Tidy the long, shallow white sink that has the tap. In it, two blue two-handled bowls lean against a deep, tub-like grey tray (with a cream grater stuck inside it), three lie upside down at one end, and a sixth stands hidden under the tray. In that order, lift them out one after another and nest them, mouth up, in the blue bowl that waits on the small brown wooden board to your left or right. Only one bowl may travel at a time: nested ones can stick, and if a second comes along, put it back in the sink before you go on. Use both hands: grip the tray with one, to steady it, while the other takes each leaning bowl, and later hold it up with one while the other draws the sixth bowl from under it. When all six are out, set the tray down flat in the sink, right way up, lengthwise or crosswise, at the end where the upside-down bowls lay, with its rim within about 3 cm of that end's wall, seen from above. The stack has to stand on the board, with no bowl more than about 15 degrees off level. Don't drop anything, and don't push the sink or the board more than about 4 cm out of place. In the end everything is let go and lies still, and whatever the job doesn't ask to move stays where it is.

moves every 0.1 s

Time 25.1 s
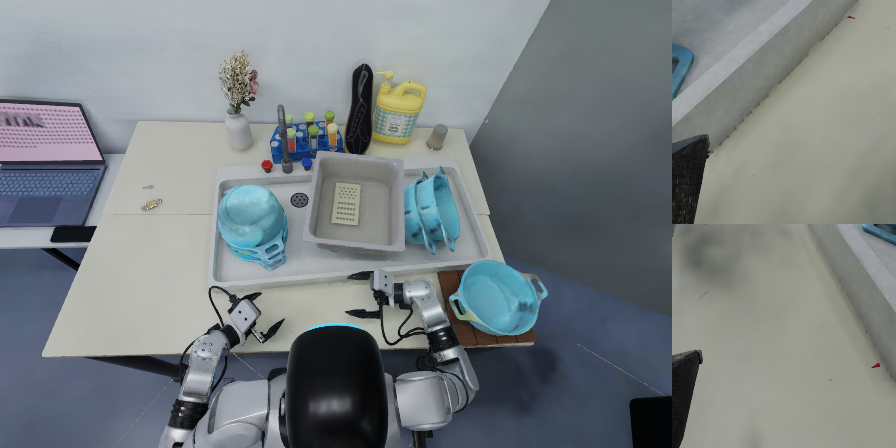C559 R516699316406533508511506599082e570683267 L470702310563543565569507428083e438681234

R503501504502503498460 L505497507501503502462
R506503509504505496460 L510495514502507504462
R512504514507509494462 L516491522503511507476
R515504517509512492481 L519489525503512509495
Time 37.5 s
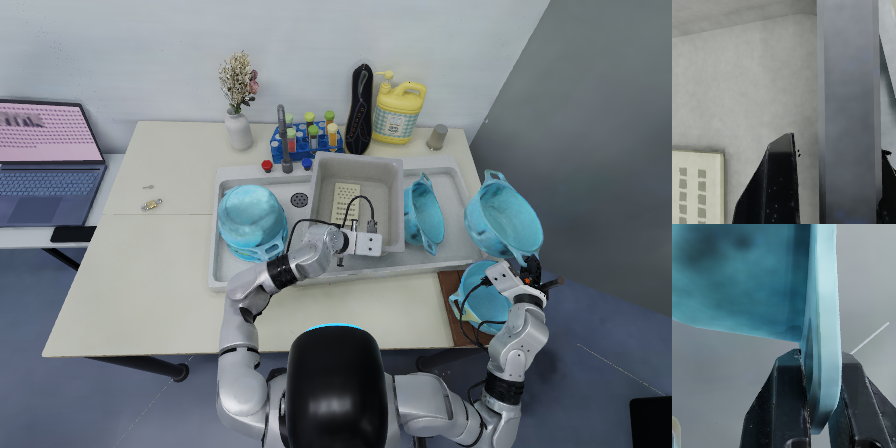C559 R613657322543515589533406500005e578674245 L525684343556577532492544410015e465656303

R508500471501496493496
R506499470502496492496
R505501465502496491496
R505504468501497492496
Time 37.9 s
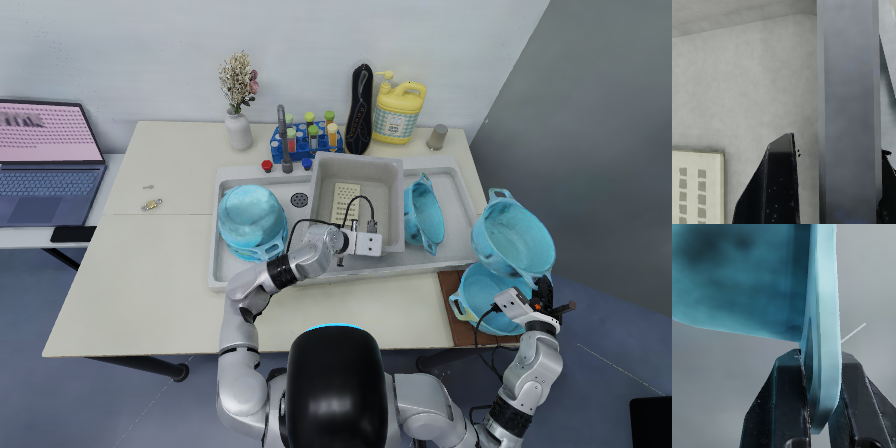C559 R616658311541511590522402501005e573675235 L525684343556577532492544410015e465656303

R503503468502498491496
R501504465502498490496
R502508466501499492496
R501509470501499492496
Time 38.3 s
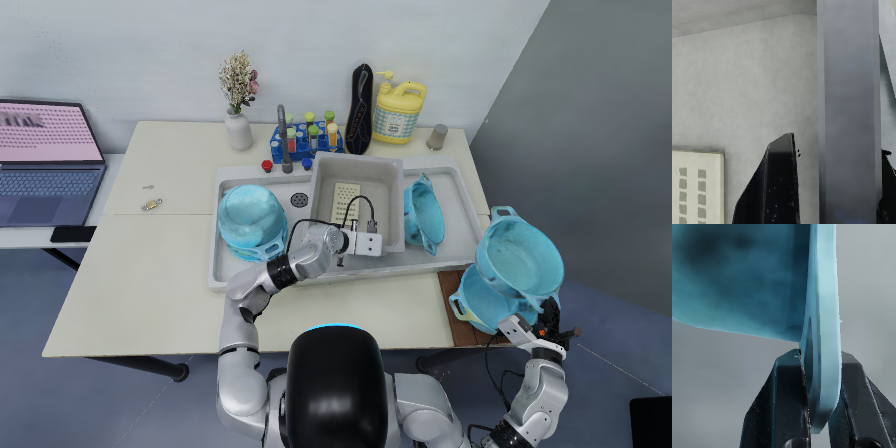C559 R617660301540504591510401500005e568676228 L525684343556577532492544410015e465656303

R500510475501499493496
R501513475500500494496
R501510479501500495496
R501507481501500496496
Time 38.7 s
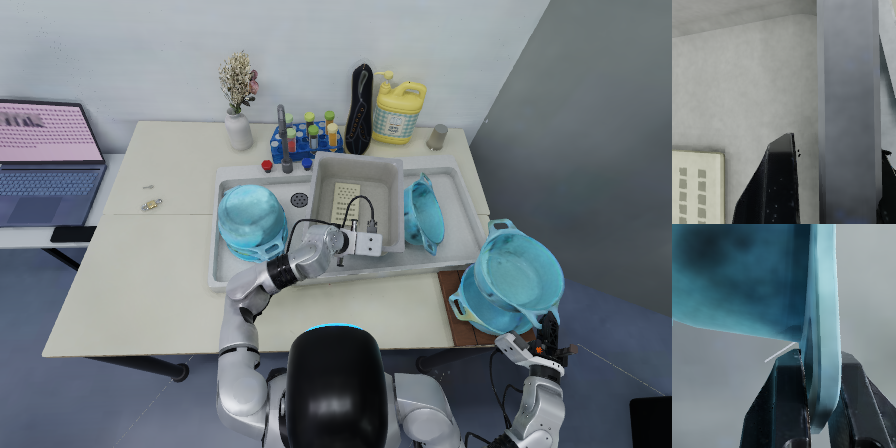C559 R617664295539500592502400499005e565676226 L525684343556577532492544410015e465656303

R502505484
R502505487
R502505490
R502506490
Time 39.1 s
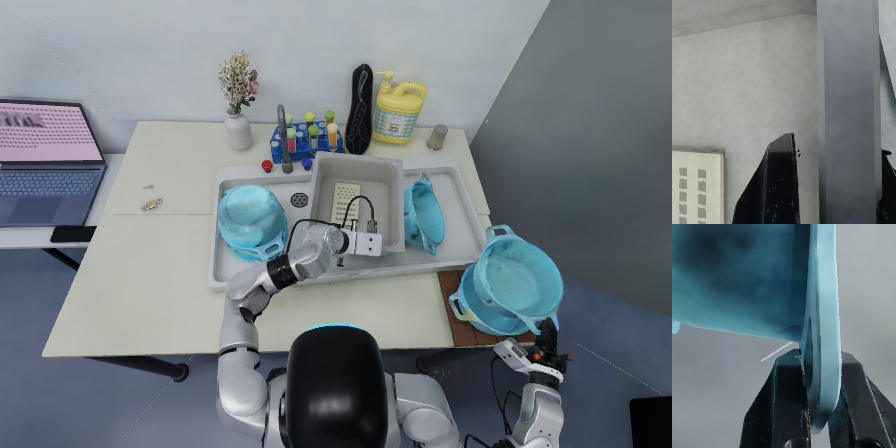C559 R617667293539499592500400499005e564677225 L525684343556577532492544410015e465656303

R501507491501501500496
R501508492
R500505493
R501502493
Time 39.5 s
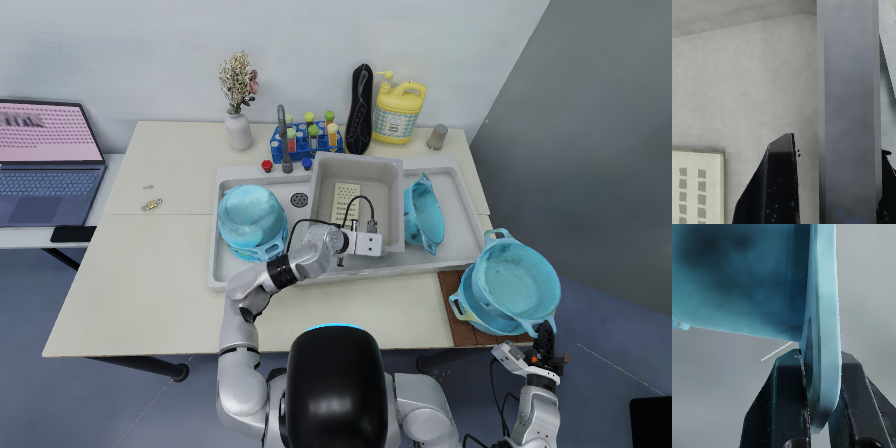C559 R617669292538499592498400500005e563677225 L525684343556577532492544410015e465656303

R501499494
R501499494
R501498494
R501498494
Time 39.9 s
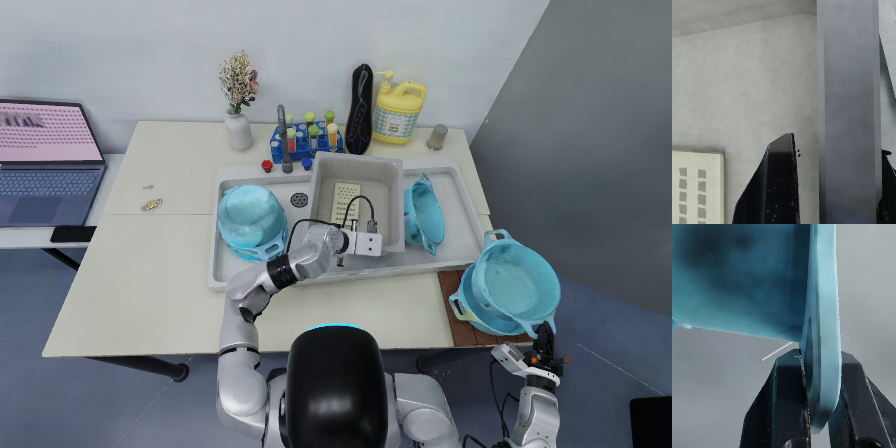C559 R617670292539499592498400500005e563677225 L525684343556577532492544410015e465656303

R500498495
R500498497
R500499498
hold
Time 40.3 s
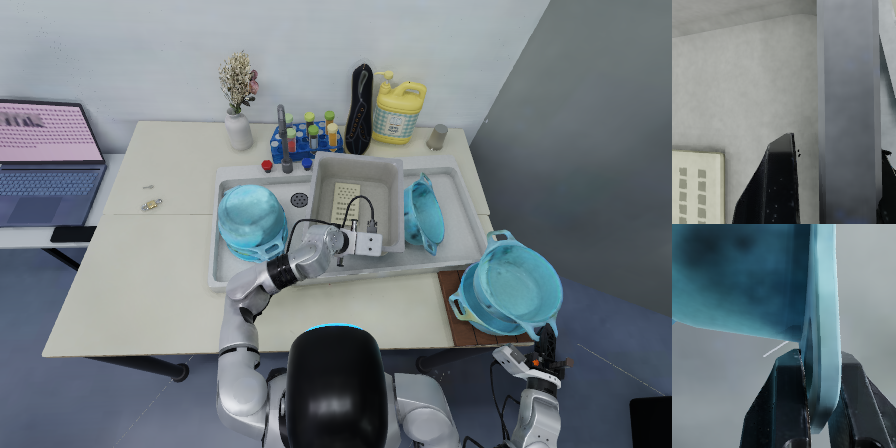C559 R618669291539499592500400499005e563677224 L525684343556577532492544410015e465656303

hold
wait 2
R500507499
R500515499499500500496
R501524499
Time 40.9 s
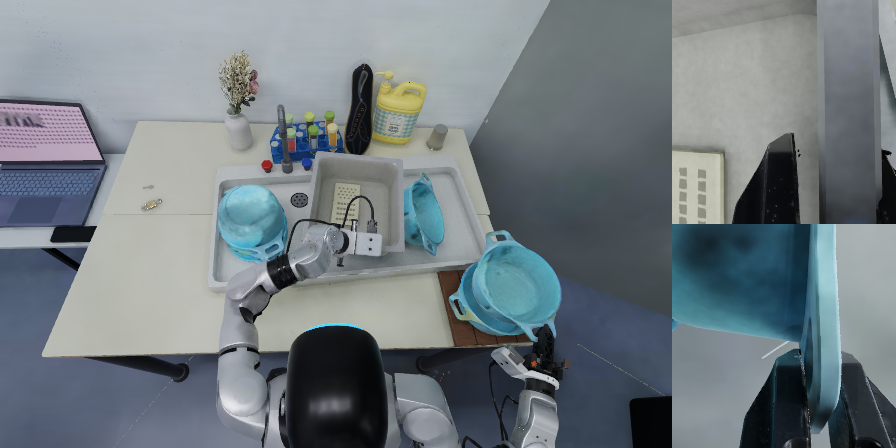C559 R617671290539498592500400498005e562677225 L525684343556577532492544410015e465656303

R501527499497501501496
R501523500
R501519501
R501517501
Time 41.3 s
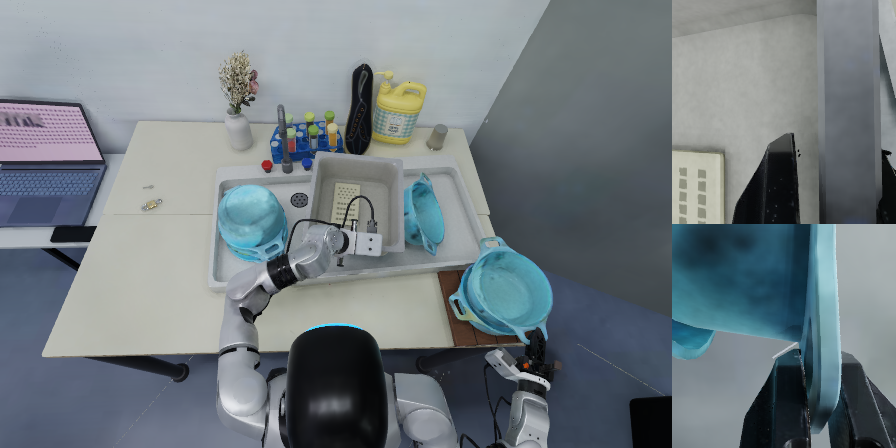C559 R617677290539499592500400499005e561679226 L525684343556577532492544410015e465656303

R501515500
R501514499
R502513500
R502511500
